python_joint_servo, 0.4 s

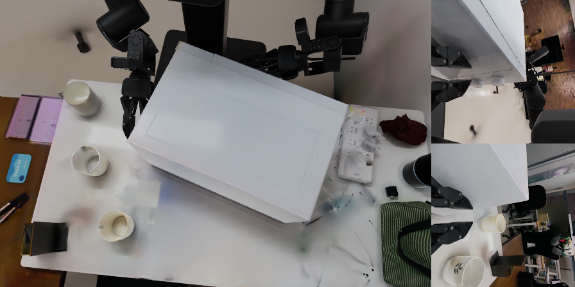R joints 30 -20 30 -134 -16 18 -35, 369 -88 146, 93 10 -36, 6 -99 -11, 24. L joints 58 22 24 -126 11 -24 -77, 126 160 176, 18 -93 -32, -98 -16 -11, 22. Camera 561 173 915, -27 -5 -96, -20 98 0
right.servo_j([0.522, -0.357, 0.526, -2.339, -0.279, 0.319, -0.610])
right.gripper.move(0.024)
left.servo_j([1.016, 0.384, 0.417, -2.200, 0.195, -0.427, -1.351])
left.gripper.move(0.022)

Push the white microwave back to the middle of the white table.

right.servo_j([0.472, -0.373, 0.564, -2.348, -0.324, 0.330, -0.602])
right.gripper.move(0.028)
left.servo_j([0.984, 0.354, 0.428, -2.229, 0.208, -0.413, -1.327])
left.gripper.move(0.028)
